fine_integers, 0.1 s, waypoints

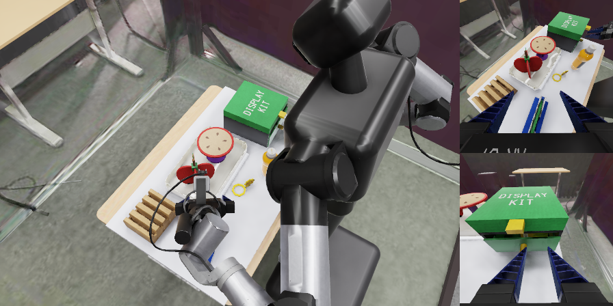R 213 -305 75, 91 5 -41, 5 -100 0, 45. L 256 221 212, 44 -63 -64, -82 -57 0, 103. Camera -57 585 1182, 29 -47 -84, -85 -53 0
21287,-30489,7454,-26147,-712,-16846,4512,25620,22092,21160,22468,-11770,10555,10340

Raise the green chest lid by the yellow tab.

19552,-28776,9880,-24397,-754,-19181,4540,25633,21991,21163,22473,-11759,10556,10340
